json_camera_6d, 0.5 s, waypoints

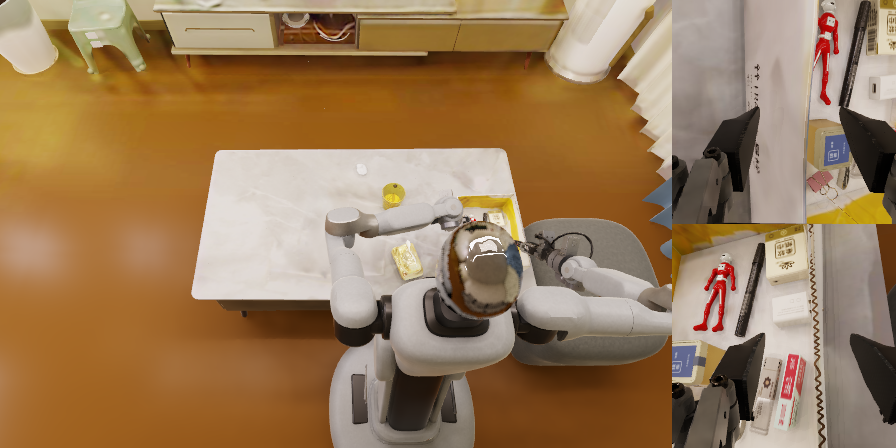R 699 69 1615, -20 -26 94, 96 12 24, 56. L 470 14 1636, 40 18 90, 91 -20 -37, 55. Camera 1584, 0 -45 -89
{"right": {"position": [0.699, 0.069, 1.615], "rotation": [0.174, -0.958, -0.228, 0.963, 0.118, 0.240], "gripper": 0.056}, "left": {"position": [0.470, 0.014, 1.636], "rotation": [-0.109, -0.963, 0.246, 0.909, -0.197, -0.366], "gripper": 0.055}}

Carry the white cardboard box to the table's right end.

{"right": {"position": [0.698, 0.032, 1.553], "rotation": [0.177, -0.954, -0.243, 0.963, 0.117, 0.245], "gripper": 0.056}, "left": {"position": [0.473, -0.019, 1.574], "rotation": [-0.106, -0.964, 0.242, 0.907, -0.194, -0.374], "gripper": 0.056}}
